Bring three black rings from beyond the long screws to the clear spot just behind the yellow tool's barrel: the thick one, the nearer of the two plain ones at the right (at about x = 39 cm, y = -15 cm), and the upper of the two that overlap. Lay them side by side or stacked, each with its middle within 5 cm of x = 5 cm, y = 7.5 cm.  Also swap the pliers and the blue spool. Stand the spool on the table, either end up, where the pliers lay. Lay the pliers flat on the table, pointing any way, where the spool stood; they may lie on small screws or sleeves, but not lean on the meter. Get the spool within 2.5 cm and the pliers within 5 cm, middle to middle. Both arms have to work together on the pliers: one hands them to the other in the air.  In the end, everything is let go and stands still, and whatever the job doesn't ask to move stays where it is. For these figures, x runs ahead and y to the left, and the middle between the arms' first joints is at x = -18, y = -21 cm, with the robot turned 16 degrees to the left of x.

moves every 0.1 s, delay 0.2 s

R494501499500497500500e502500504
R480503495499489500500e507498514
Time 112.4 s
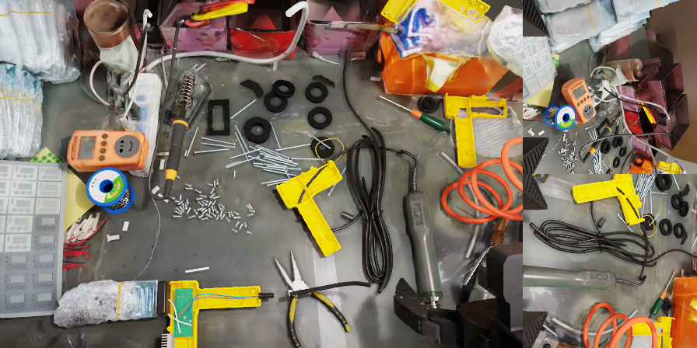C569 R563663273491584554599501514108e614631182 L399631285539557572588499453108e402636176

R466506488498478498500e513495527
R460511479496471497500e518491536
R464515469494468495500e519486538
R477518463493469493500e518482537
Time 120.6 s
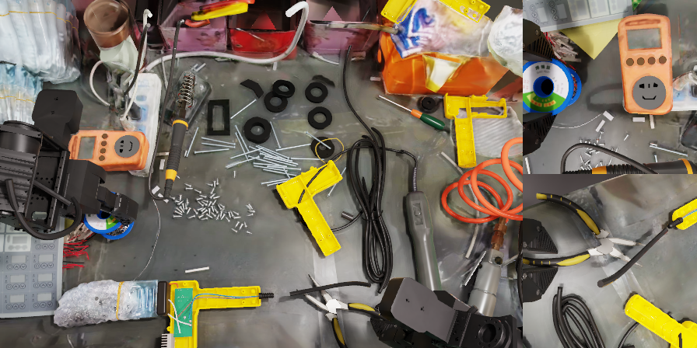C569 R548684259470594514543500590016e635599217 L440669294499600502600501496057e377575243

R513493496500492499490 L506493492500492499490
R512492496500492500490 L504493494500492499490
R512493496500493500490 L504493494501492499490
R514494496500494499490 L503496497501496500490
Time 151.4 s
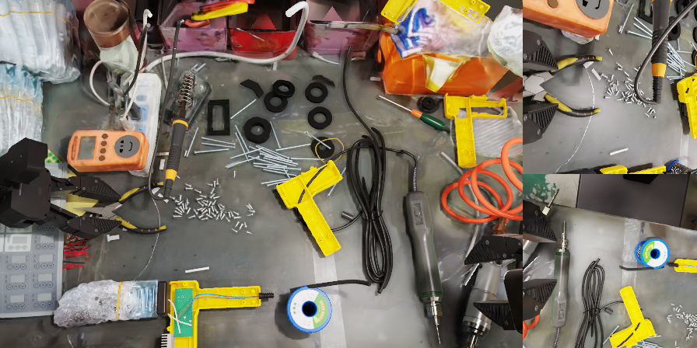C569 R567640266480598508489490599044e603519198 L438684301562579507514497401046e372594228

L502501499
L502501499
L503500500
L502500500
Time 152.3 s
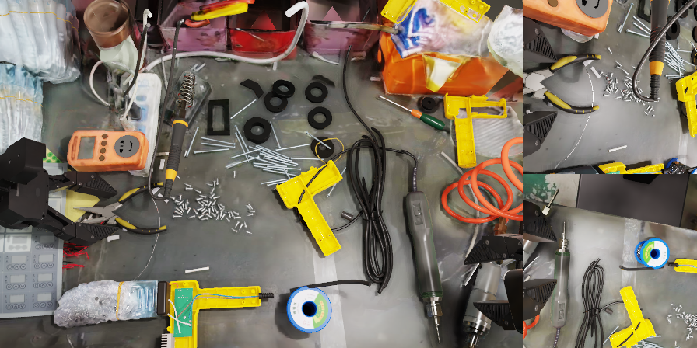C569 R567640266480598508489490599044e603519198 L438682300561579506514497401059e371593227

L508486497501497499500
L508487496500497499500
L507487495500497500500
L507487497
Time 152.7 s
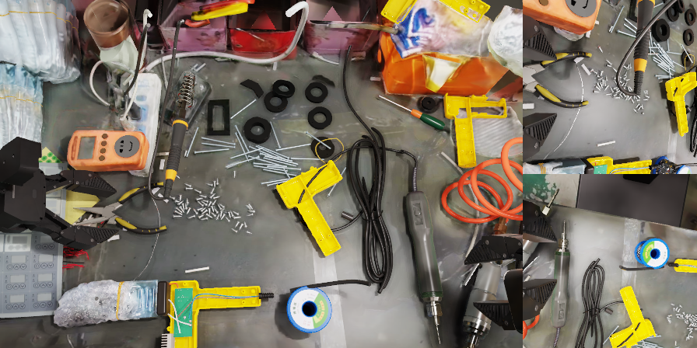C569 R567640266480598508489490599044e603519198 L441677298561579508518497402064e371590223

L507487496500498500500
L508487496500497500500
L508486496500497500500
L508487496500497500500
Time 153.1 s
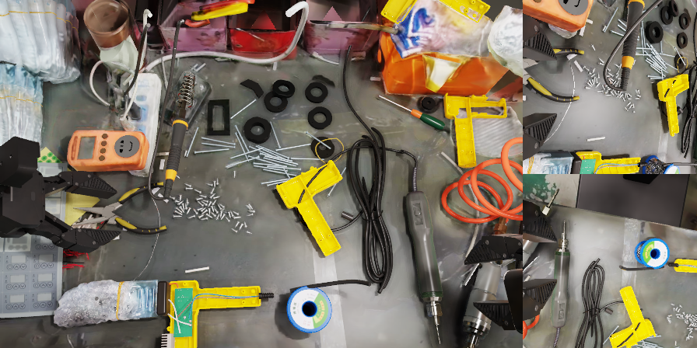C569 R567640266480598508489490599044e603519198 L443672296561579511522497402064e370588220

L508487496501497500500
L508487496500497500500
L507487496500497500500
L507487497501497500500
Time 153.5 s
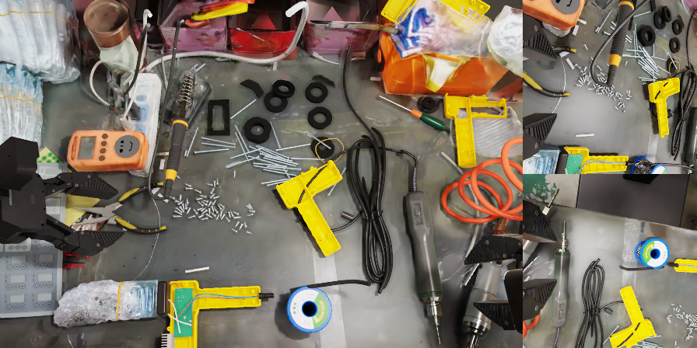C569 R567640266480598508489490599044e603519198 L445667295560579514526497403064e370586216

L507487496500497500500
L508487496
L508487496500498500500
L507487496501497500500
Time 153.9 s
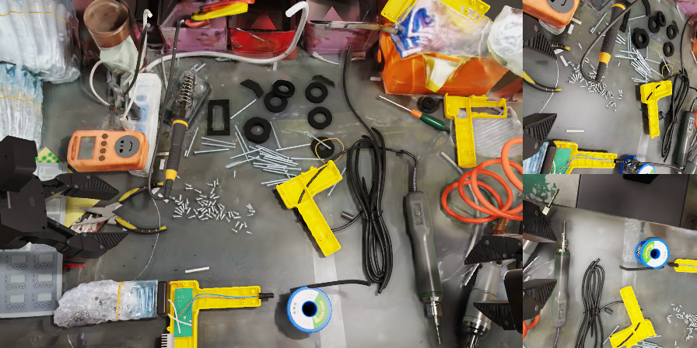C569 R567640266480598508489490599044e603519198 L448662293559579516531497405064e370584213

L506489497501497500500
L503495498
L501499499
hold
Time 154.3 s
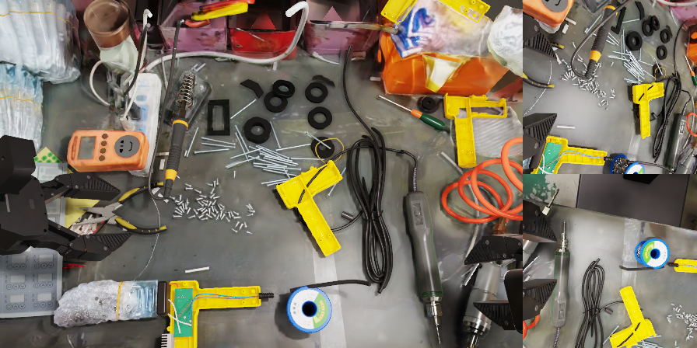C569 R567640266480598508489490599044e603519198 L450657292559579519534497406064e370583211

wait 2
L504500501500500499500e500502503
L512498507500500497500e499505509
L523497515500499493500e499509519
L532496523501497490500e500512526
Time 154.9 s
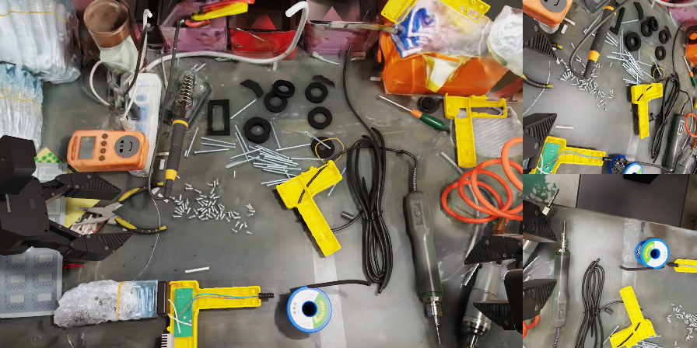C569 R567640266480598508489490599044e603519198 L452657292560578520535497406064e370584212

L541494528501496488500e502514533
L549492532500495487500e505516541
L554492535499494486500e509516547
L557494537497492487500e513515552
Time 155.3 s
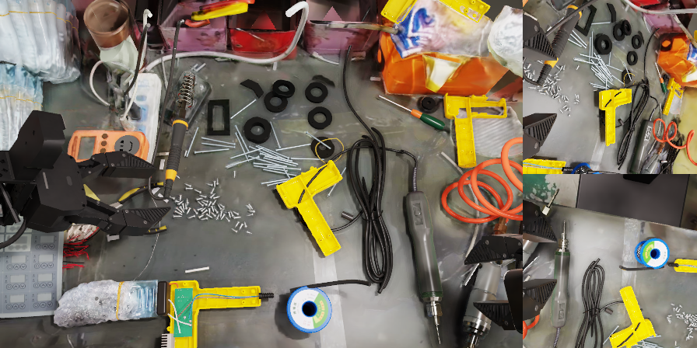C569 R567640266480598508489490599044e603519198 L464655300568569523538493408064e370588221

L559498538495491489500e519513556
L560501537493490491500e525510558
L558507535492489495500e531507558
L555514532491489499500e537503557
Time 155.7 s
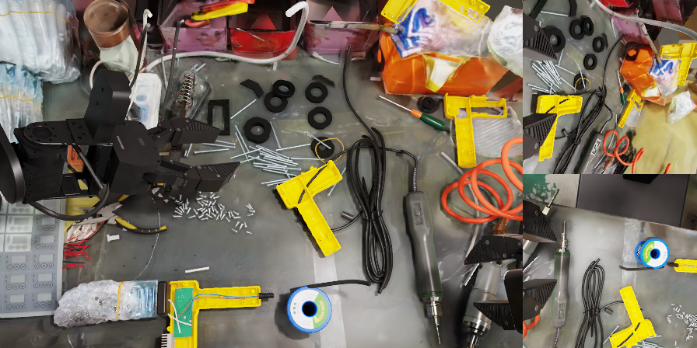C569 R567640266480598508489490599044e603519198 L492652317577556530548479415064e378594245

L552520529490488502500e543498554
L545526526491487506500e547494550
L538531521492487510500e550491544
L530533517493488513500e552489538
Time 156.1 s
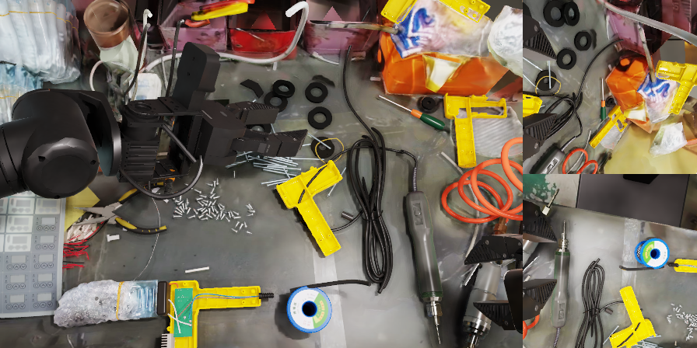C569 R567640266480598508489490599044e603519198 L515658329571560536563467430064e395595267

L522532514494488515500e552487532
L514529513496488516500e551486526
L508525511498489516500e548486520
L502520510499490516500e543487514
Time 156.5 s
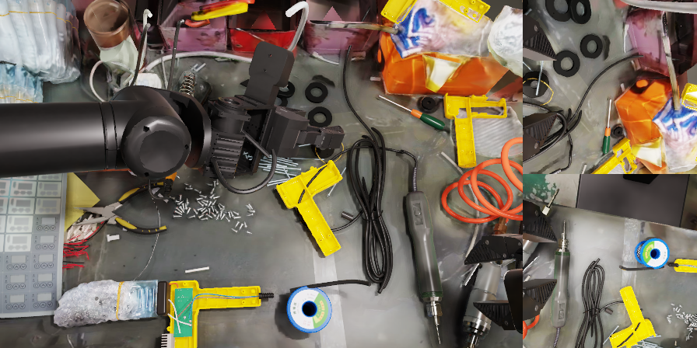C569 R567640266480598508489490599044e603519198 L527671336550576541581475447064e416591282

L498514508500491515500e537489510
L497509507501493512500e530490506
L497506505501495508500e522493504
L497503504501497505500e512496502
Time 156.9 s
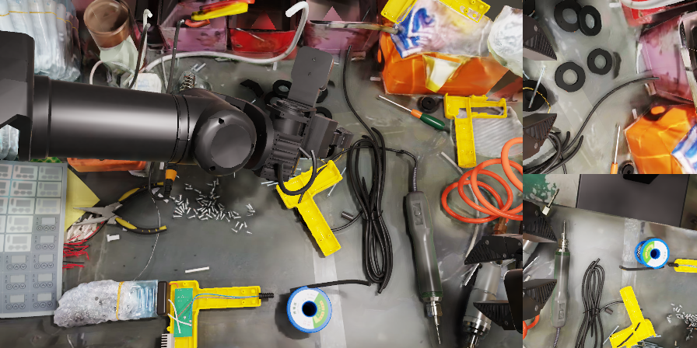C569 R567640266480598508489490599044e603519198 L527679338525585546591494460064e433586287

L499501502e505498501
hold
hold
hold
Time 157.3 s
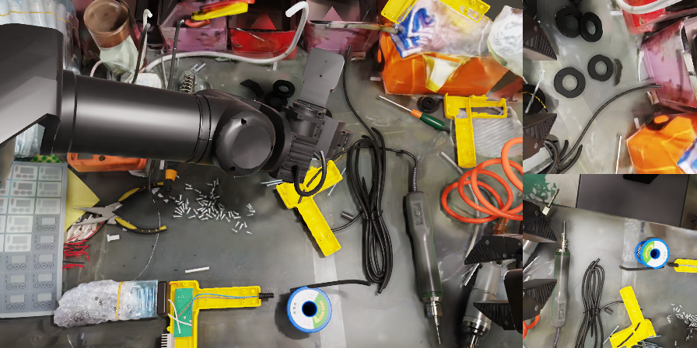C569 R567640266480598508489490599044e603519198 L526680339519586547593500463064e439584288

hold
L501503506499498500500
L502505511497497500500
L503506512497498501500
L503505513498498501500
L504506513498498500500e509513500
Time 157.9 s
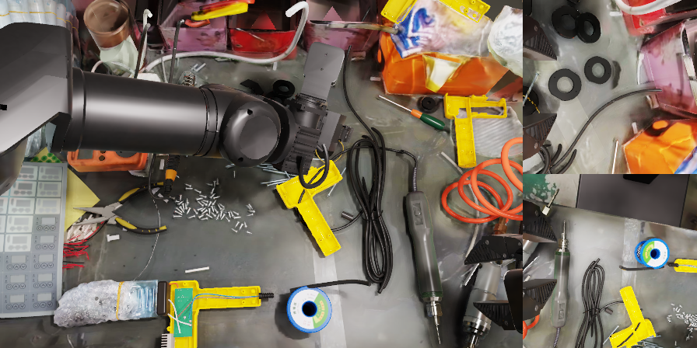C569 R567640266480598508489490599044e603519198 L527682342517587546594500466064e441585288

L503506513497497500500e508515500
L503506511497497500500
L503505508
L502505505499499500500
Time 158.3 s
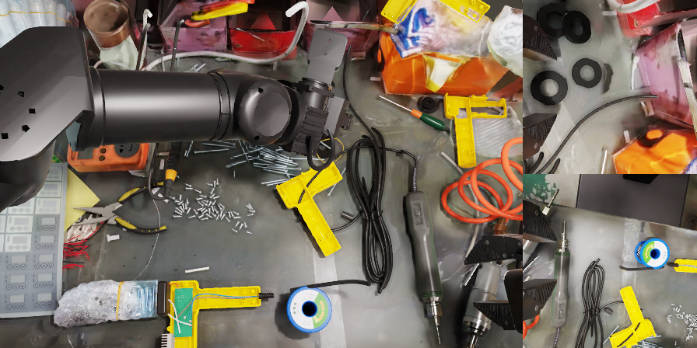C569 R567640266480598508489490599044e603519198 L528684347514589544595500468064e445588288

L501506502
L501507500e501513499
L500507499e498515499
L500507498
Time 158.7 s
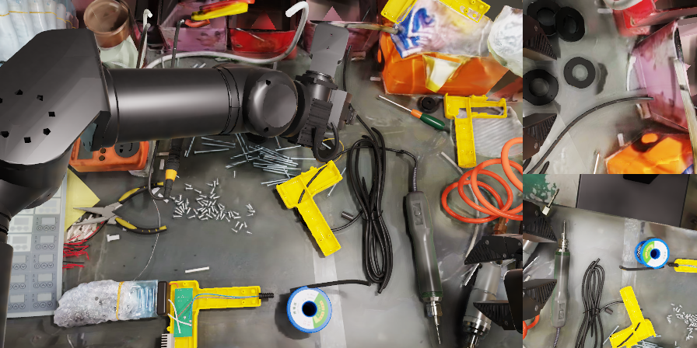C569 R567640266480598508489490599044e603519198 L529685350513589543595500470064e448590288

L500503499499500500460
L499501500499500500460
L501500500500500500460
L500501499500500500460
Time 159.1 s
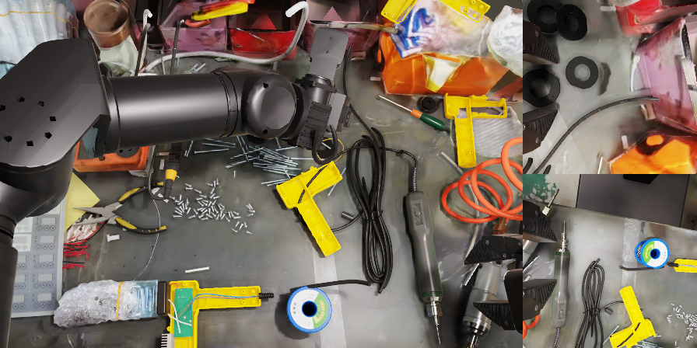C569 R567640266480598508489490599044e603519198 L529687350513590542595500470050e447593288

L501501499500500500460
L500501498500500500460
L500496498
L500490498
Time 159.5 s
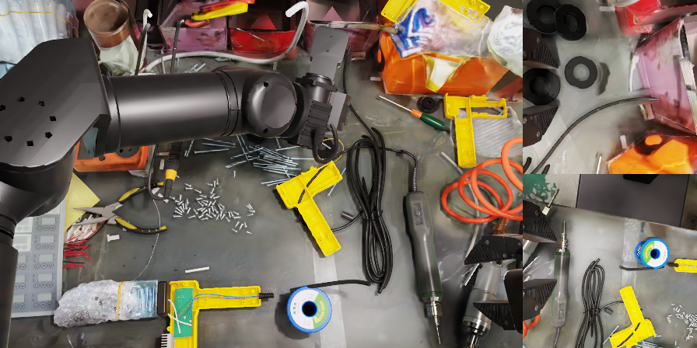C569 R567640266480598508489490599044e603519198 L529687350513590543596500470045e447593288

L498486496
L497487493
L497488491e486502499
L497487491e486503499
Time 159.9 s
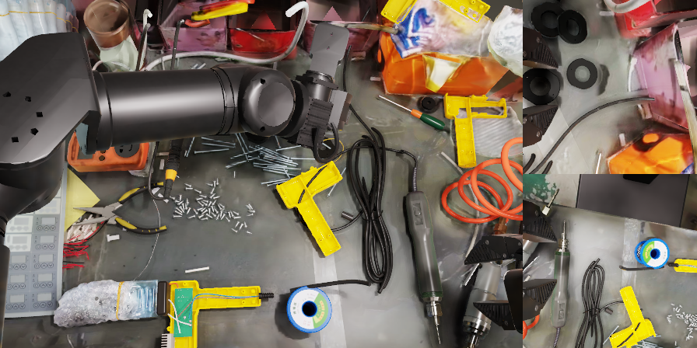C569 R567640266480598508489490599044e603519198 L528683349513590543596500471045e445592288

L500494493
L501498496
hold
hold
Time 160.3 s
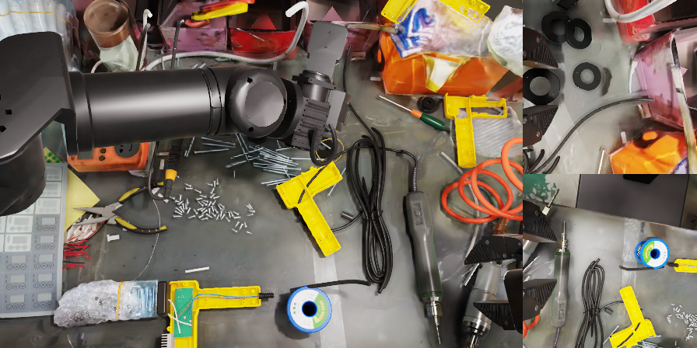C569 R567640266480598508489490599044e603519198 L527680347513589543596500471045e441592288

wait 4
L499501500e500500500
L494501499502499501490e497499500
L488502497504498503490e492498499
L482502493506497503490e487497499
L477502488507495503490e483496498
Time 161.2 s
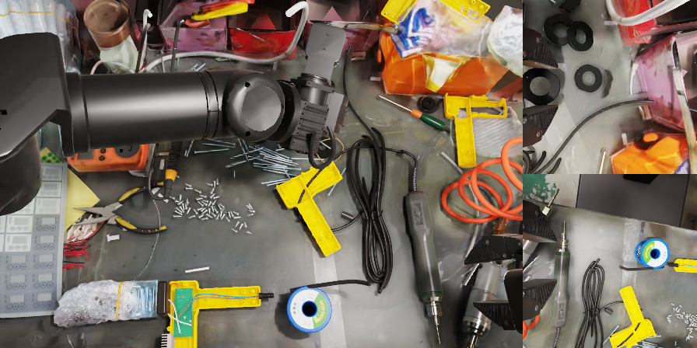C569 R567640266480598508489490599044e603519198 L525680346512589545596502472045e439591287

L472502481507494503490e480496497
L471501474506494502490e478495496
L467500467504493501490e476494495
L465499460503492500490e475494493
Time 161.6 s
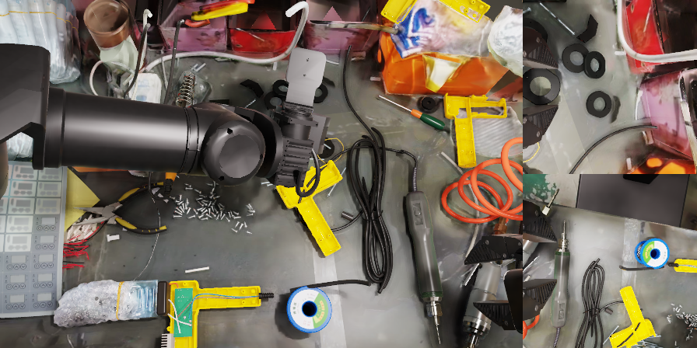C569 R567640266480598508489490599044e603519198 L516680343505584554598507479045e434590287

L463497454501491499490e475495492
L462497448499490498490e475495491
L463495446497489496490e476495491
L465494444495488496490e478495491
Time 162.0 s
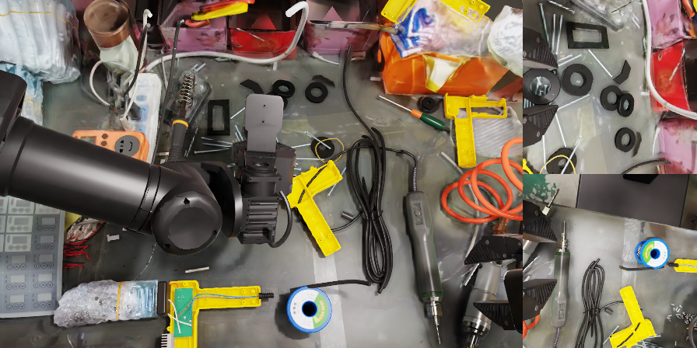C569 R567640266480598508489490599044e603519198 L499678326497581558600507495045e422588284

L467492447494488496490e480496491
L473493451493490496490e482497491
L477493459494492497490e485497492
L484494470495494497490e490497494
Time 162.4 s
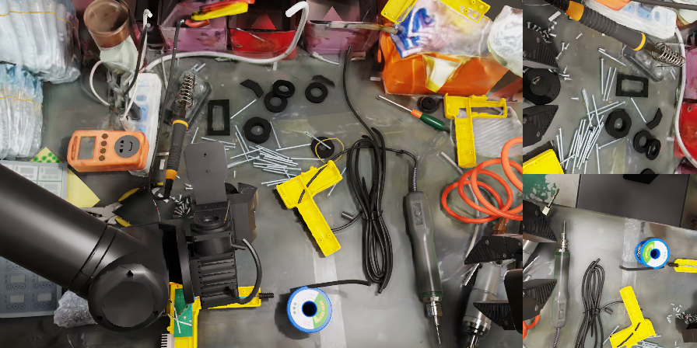C569 R567640266480598508489490599044e603519198 L484675305492586551599502513045e413587281

L490497482497496498490e494498497
L495499493e498500499
L498501498
hold
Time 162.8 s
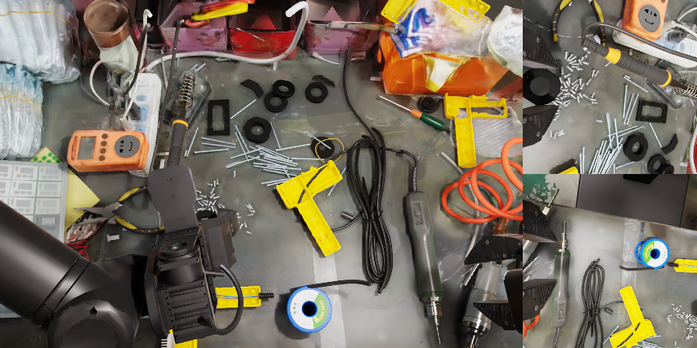C569 R567640266480598508489490599044e603519198 L478673295491589546598500520045e409586279

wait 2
L495503497
L491506495500502500490
L489509492499503500490e497490498
L488508493e501487500
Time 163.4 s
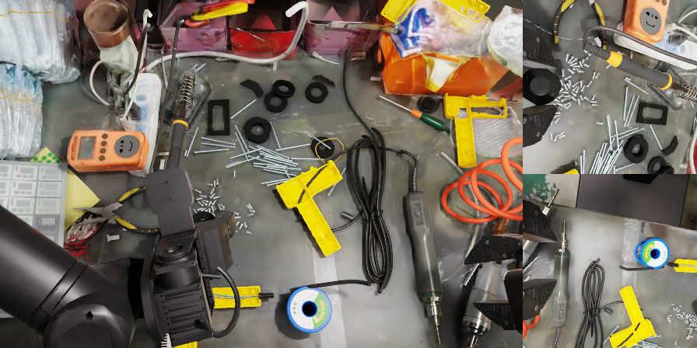C569 R567640266480598508489490599044e603519198 L476674294491588546598499520045e409586278

L488507494500503501490
L489507493500503501490
L488508493500502501490
L489508493500503500490e498494498
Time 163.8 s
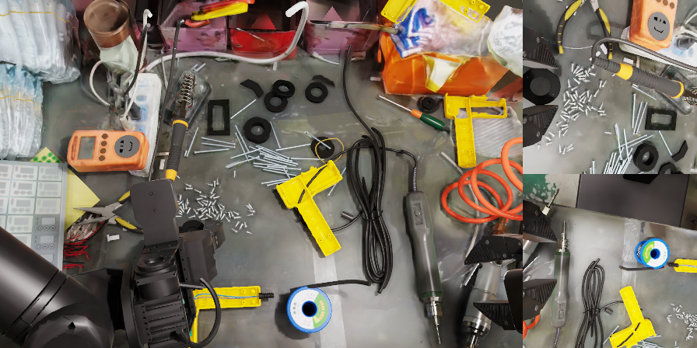C569 R567640266480598508489490599044e603519198 L472677291493589546599499516045e407583277

L489508493e499492499
L489507494500502501490
L489508493499503501490
L488508493499503501490
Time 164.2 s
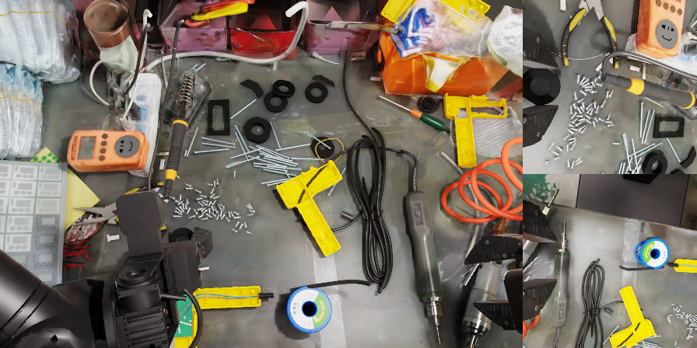C569 R567640266480598508489490599044e603519198 L468680289495589546599499513045e405582276

L489507494500503500490
L489508494
L491508495
L495507497500501501490
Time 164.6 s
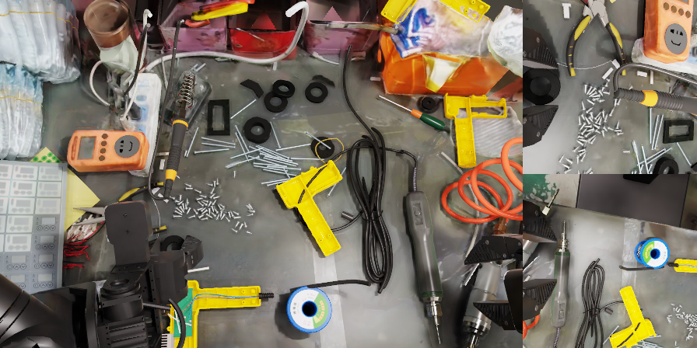C569 R567640266480598508489490599044e603519198 L463683286497589546600499509045e401581274

L497507499
L499507500
L500505501500500500520
L500502501500500500520
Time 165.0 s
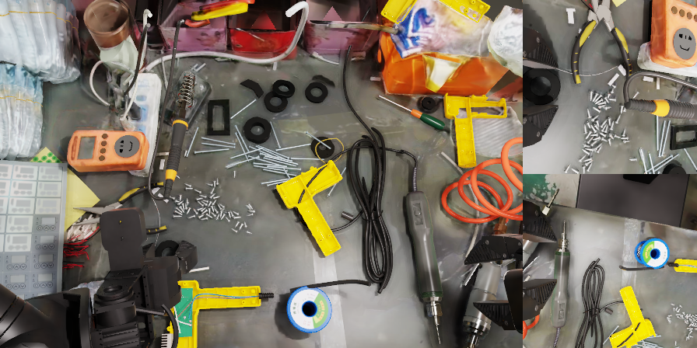C569 R567640266480598508489490599044e603519198 L461686285496589546600500508045e400583273

L500500501500500500518
L501500501500500500508
hold
hold
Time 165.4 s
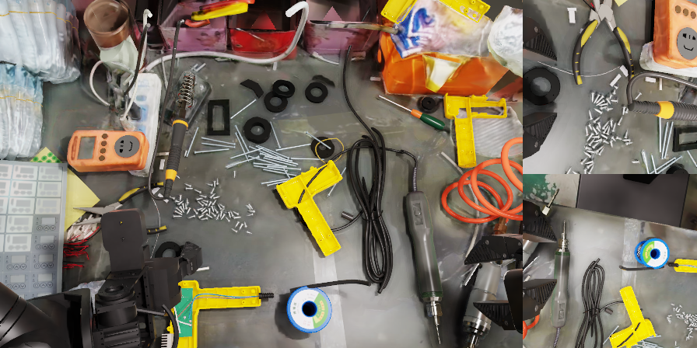C569 R567640266480598508489490599044e603519198 L461687285496589545600500508062e401583273

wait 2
L501494501
L501488501
L506486501501497500500
L509488502501493500500
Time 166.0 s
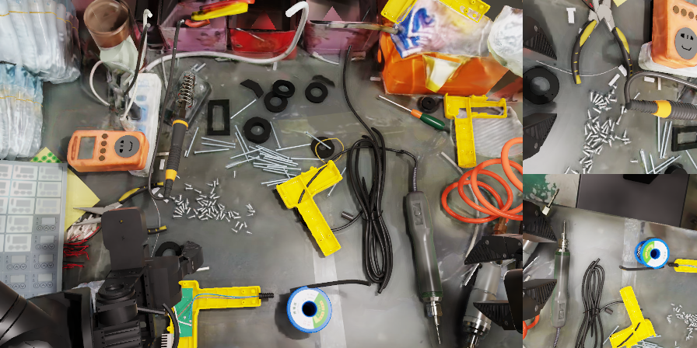C569 R567640266480598508489490599044e603519198 L461685285496589545600500508064e401583274

L514490501500493499500
L513490500499494499500
L511492500500496499500e521498513
L507496500e516496510
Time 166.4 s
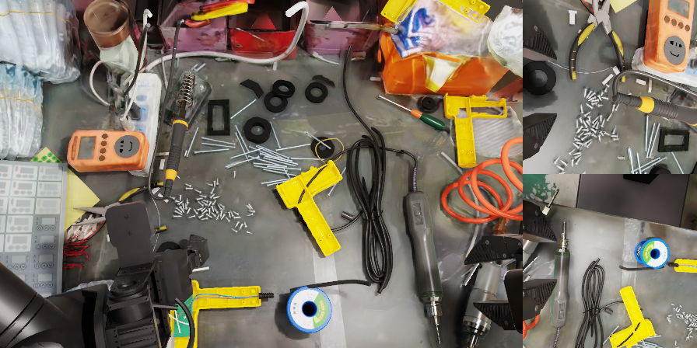C569 R567640266480598508489490599044e603519198 L464680286491589545598501517064e405584276

hold
hold
hold
hold
